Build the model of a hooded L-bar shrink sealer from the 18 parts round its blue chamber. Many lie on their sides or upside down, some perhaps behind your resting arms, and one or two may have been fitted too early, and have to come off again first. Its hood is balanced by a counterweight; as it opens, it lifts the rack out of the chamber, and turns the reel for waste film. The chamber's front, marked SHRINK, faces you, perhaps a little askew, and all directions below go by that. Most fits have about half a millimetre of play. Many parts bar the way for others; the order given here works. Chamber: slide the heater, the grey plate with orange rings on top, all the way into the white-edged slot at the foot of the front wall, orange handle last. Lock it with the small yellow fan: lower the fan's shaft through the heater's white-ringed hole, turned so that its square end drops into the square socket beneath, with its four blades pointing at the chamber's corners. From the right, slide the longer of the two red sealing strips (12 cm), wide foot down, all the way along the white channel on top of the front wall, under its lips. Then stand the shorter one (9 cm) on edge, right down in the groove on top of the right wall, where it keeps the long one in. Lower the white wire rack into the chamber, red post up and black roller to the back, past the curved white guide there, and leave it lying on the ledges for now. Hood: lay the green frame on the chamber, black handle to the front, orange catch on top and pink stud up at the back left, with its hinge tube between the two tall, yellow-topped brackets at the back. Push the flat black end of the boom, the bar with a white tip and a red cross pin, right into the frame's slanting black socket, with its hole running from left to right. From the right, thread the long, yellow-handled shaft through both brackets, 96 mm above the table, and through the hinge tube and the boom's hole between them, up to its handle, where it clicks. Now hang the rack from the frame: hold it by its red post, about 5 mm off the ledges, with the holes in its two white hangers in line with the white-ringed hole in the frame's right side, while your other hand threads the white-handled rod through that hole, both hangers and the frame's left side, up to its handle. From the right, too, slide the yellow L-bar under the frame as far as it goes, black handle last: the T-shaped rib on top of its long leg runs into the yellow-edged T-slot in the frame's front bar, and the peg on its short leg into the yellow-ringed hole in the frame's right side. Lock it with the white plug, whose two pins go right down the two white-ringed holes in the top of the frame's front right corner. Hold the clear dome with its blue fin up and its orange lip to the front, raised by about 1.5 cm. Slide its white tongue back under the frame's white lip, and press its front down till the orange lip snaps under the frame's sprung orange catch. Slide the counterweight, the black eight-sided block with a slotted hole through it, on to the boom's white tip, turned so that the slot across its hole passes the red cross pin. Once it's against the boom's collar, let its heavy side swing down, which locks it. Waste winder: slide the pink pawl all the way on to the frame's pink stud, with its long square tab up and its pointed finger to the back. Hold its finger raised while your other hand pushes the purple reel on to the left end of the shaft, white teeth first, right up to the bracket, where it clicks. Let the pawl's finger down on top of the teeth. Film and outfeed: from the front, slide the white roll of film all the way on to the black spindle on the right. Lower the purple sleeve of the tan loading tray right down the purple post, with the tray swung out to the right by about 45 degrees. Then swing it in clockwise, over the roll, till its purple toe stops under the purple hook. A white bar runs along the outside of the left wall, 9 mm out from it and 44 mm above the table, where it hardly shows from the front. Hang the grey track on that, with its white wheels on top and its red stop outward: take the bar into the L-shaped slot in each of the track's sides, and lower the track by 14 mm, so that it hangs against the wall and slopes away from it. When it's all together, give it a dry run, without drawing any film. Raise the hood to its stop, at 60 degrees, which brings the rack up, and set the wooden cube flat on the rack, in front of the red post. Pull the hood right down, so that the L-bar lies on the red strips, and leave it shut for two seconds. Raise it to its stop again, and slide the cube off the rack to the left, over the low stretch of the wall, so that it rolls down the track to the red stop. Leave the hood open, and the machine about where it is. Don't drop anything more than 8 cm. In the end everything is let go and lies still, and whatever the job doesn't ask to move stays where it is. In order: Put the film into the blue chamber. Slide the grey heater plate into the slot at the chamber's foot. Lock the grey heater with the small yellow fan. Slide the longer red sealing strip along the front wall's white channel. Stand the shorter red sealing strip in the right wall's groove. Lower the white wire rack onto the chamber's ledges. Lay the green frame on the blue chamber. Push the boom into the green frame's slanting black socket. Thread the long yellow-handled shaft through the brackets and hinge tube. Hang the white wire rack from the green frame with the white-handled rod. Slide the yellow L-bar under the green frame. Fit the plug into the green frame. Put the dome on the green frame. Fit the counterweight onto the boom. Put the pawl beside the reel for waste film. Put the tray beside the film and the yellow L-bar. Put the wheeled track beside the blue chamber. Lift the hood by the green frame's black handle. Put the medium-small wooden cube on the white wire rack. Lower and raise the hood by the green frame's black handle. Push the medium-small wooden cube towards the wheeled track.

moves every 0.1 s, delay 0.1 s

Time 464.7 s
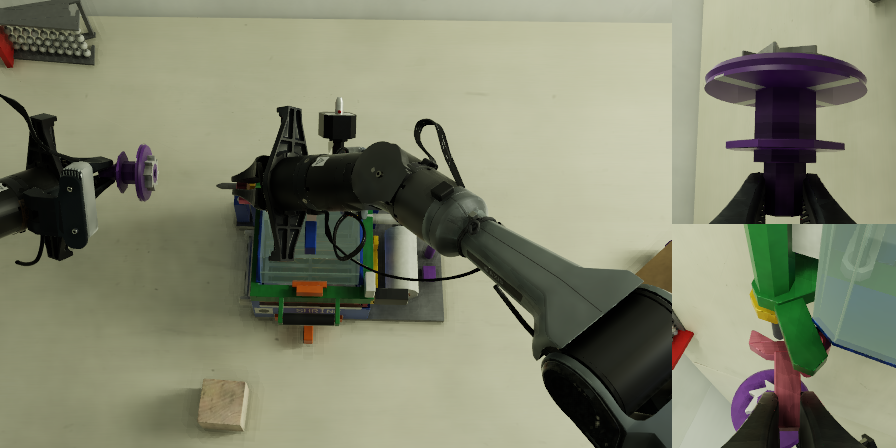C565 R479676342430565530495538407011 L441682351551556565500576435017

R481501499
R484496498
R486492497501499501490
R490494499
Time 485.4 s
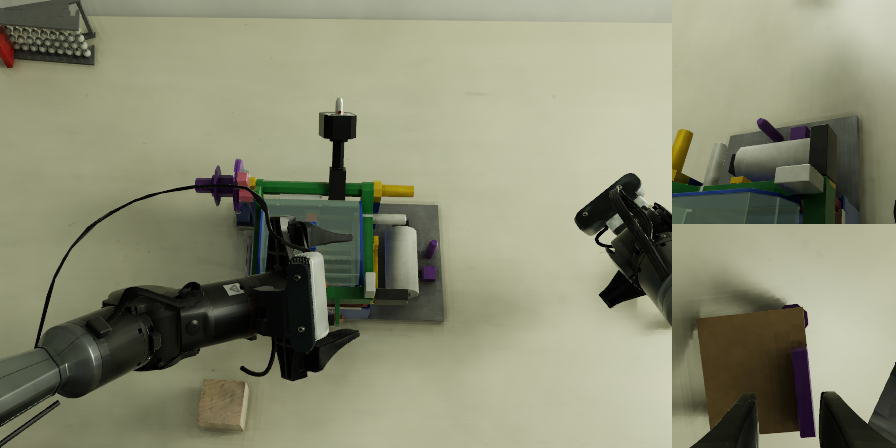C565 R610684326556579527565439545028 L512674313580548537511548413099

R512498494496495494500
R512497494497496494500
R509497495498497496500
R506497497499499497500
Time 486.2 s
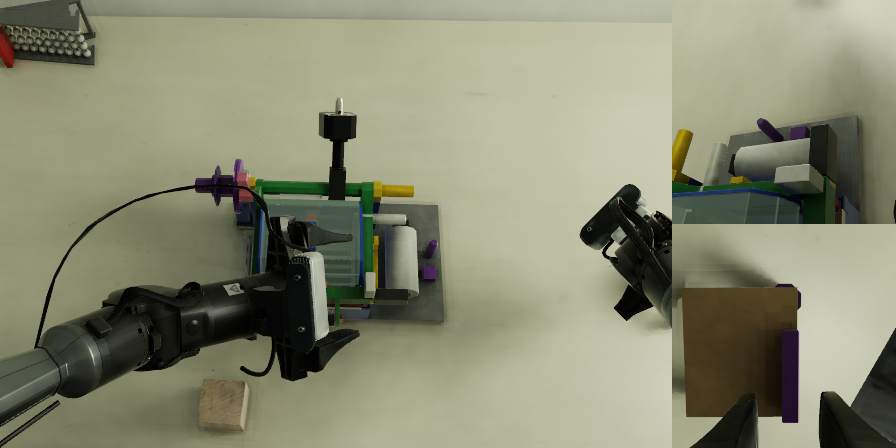C565 R612684324558577527559437551028 L512674313580548537511548413099

R503498499
R502499499
hold
hold
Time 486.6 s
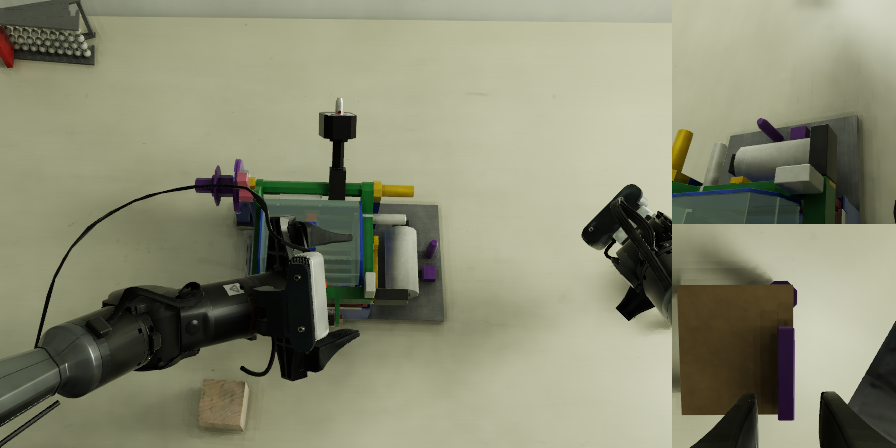C565 R613683324559576527558437551028 L512674313580548537511548413099

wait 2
R505506503
R509512505501500501500
R514520508
R516528510
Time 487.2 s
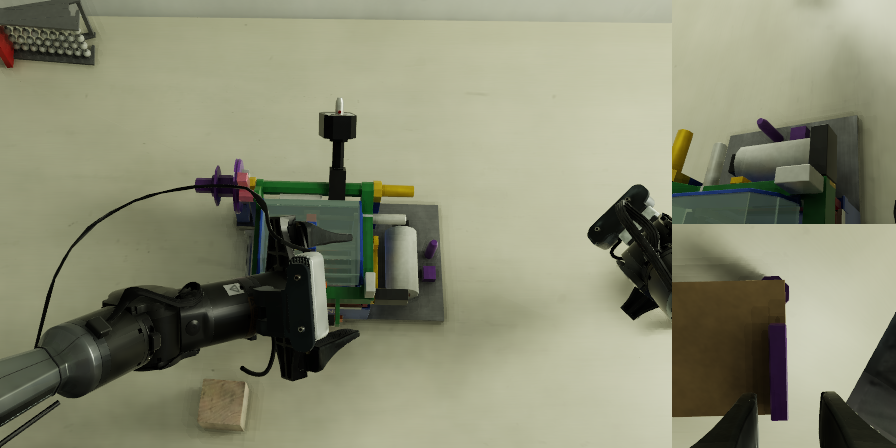C565 R616685325559576528559436549028 L512674313580548537511548413099

R515527509
R512523508
R509518507
R508516505
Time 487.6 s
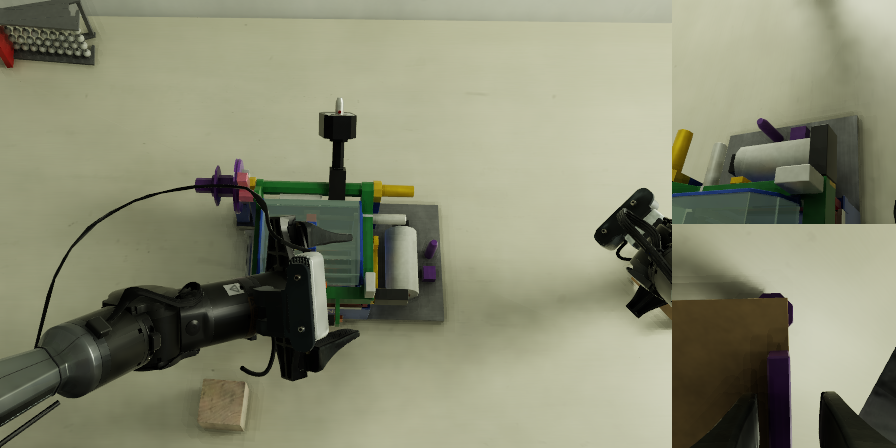C565 R621693328558576528559436549028 L512674313580548537511548413099

R505511504500500500489
R502507503500500500489
R500505502499500500494
R500505500
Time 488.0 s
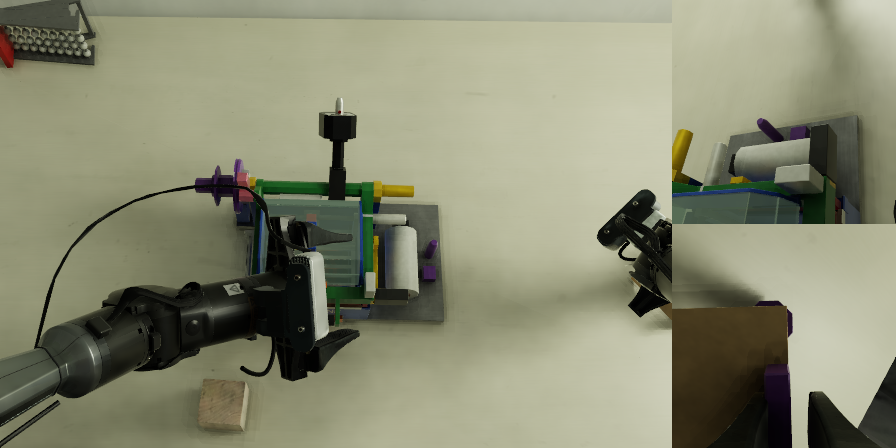C565 R622694329559576529559436549018 L512674313580548537511548413099

R500505500
R499504500
R499503500499500500491
R500501501500500500491
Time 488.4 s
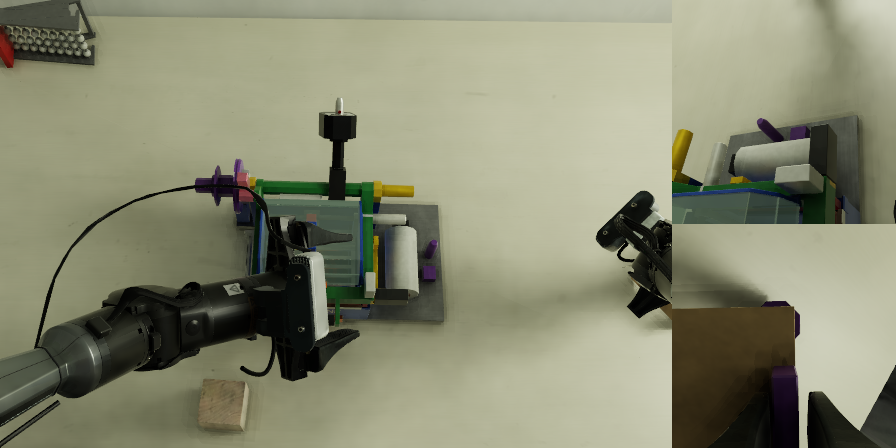C565 R621695329558576528559436550013 L512674313580548537511548413099

hold
hold
hold
hold
R500500501500500500490
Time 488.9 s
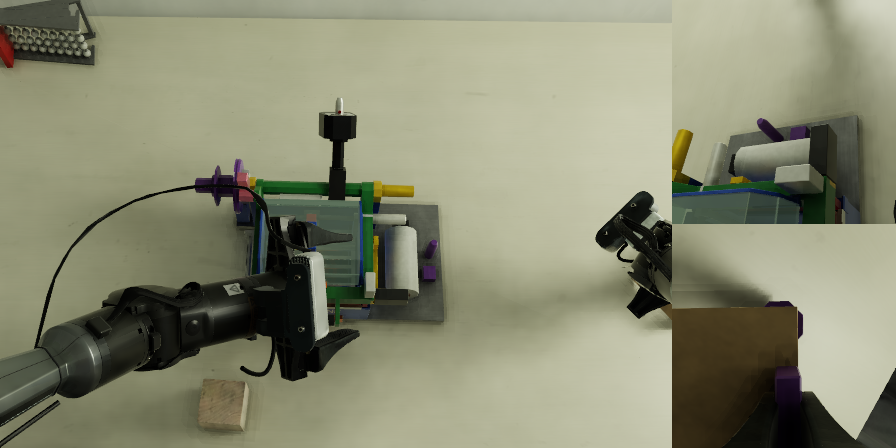C565 R621695329558576528559436550010 L512674313580548537511548413099

R500500501500500500490
R500500501500500500491
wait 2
R500491499
R500481499
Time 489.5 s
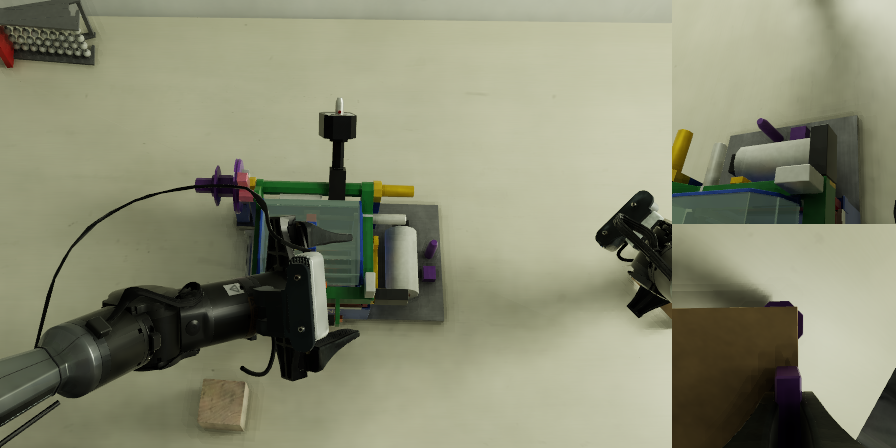C565 R621694329558577528559437550010 L512674313580548537511548413099

R500469499
R501458499
R502467498
R501480497
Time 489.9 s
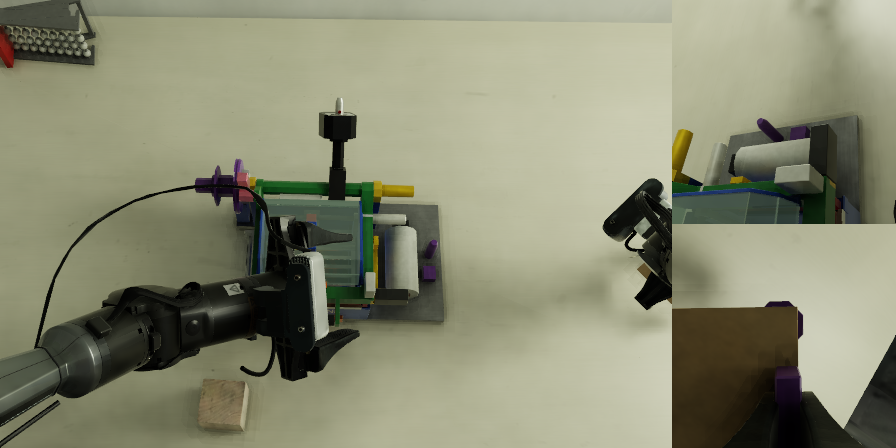C565 R621686329558577528559437550010 L512674313580548537511548413099

R501490497
R501492498
R501492498
R501492499
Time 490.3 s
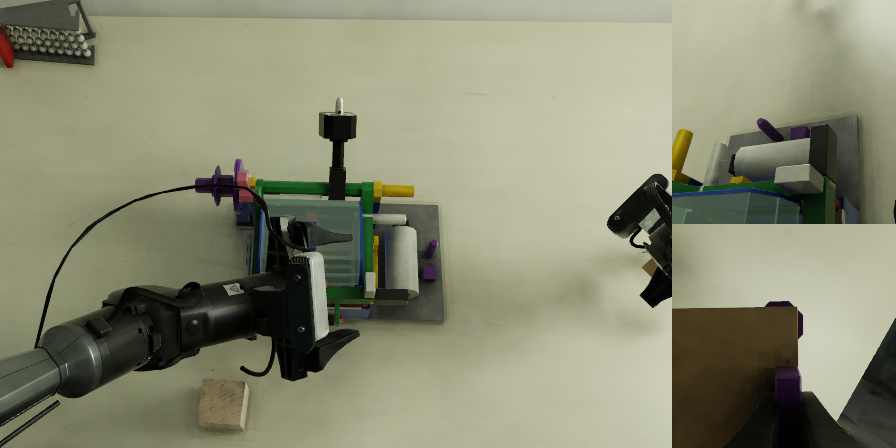C565 R621685329558577527560437550010 L512674313580548537511548413099

R501493499
R500496500
R500498500
hold
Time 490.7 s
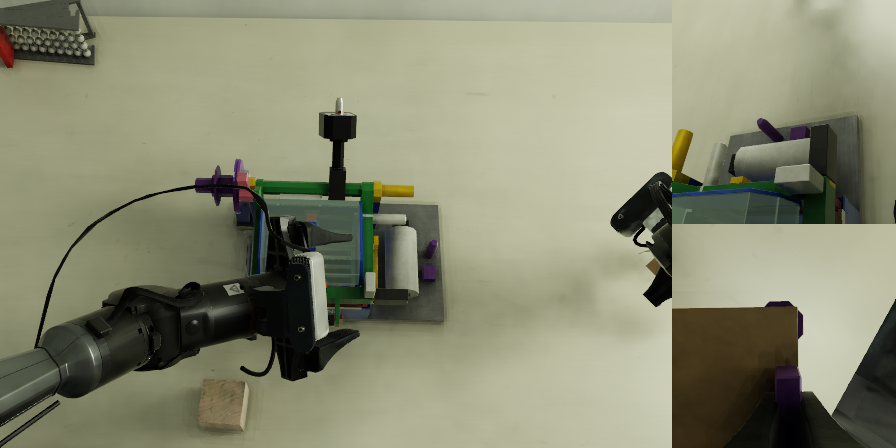C565 R622684328558576528559437550010 L512674313580548537511548413099

hold
hold
R489498505501500504491
R478496510502500507491
R466494513502499511491
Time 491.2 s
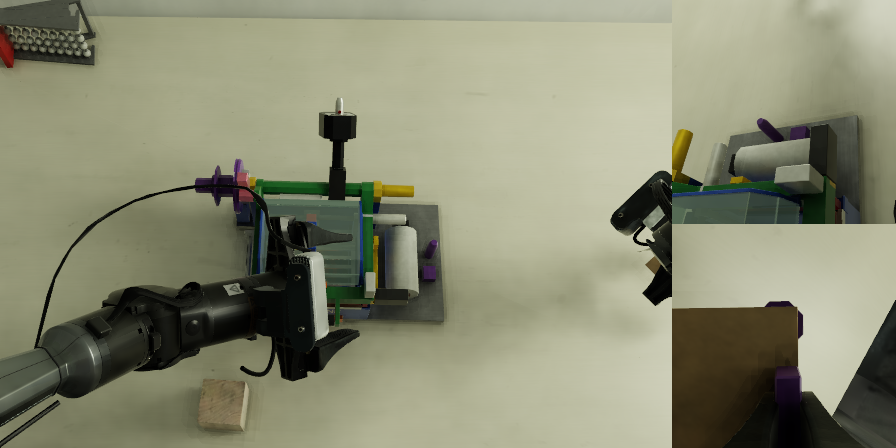C565 R618683330555578529563439548010 L512674313580548537511548413099

R459494513502499513491
R456494513502499514491
R469497508501499510491
R468498506500498510491
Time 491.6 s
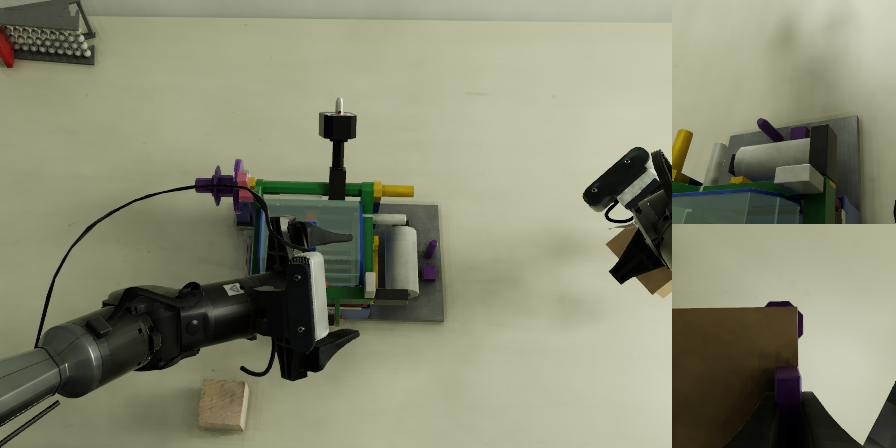C565 R606681334544584531570446547010 L512674313580548537511548413099

R464498505499497511491
R457497505498497513491
R468498504499498510491
R467499502499497510491
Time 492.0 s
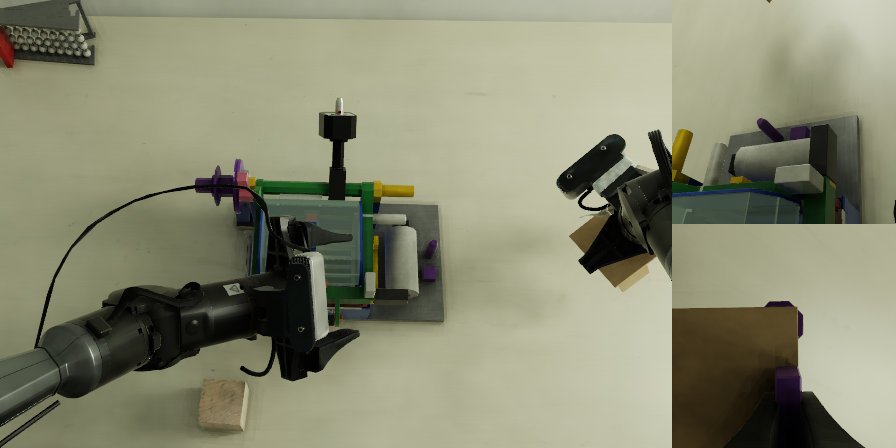C565 R596680335534589530574455550010 L512674313580548537511548413099

R463499501498496511491
R456498501497495513491
R468498501498496510491
R467500499498496510491
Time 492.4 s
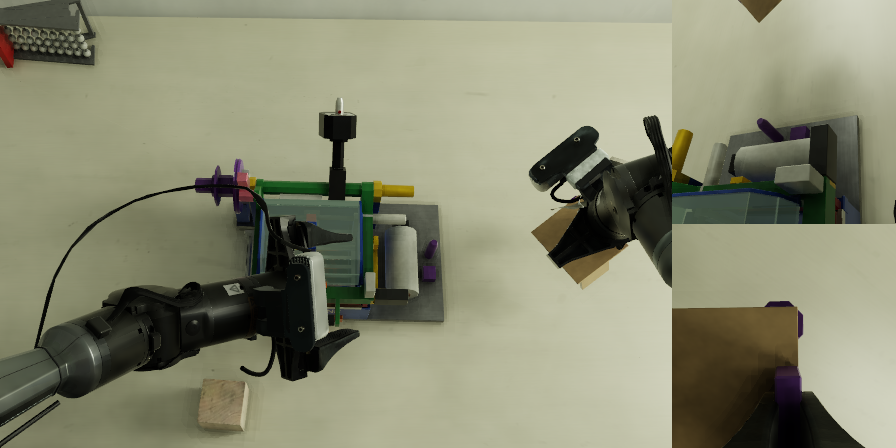C565 R584680336522593529577466553010 L512674313580548537511548413099

R463500497497495511491
R456500496496494513491
R467500497497496510491
R467500496497495510491
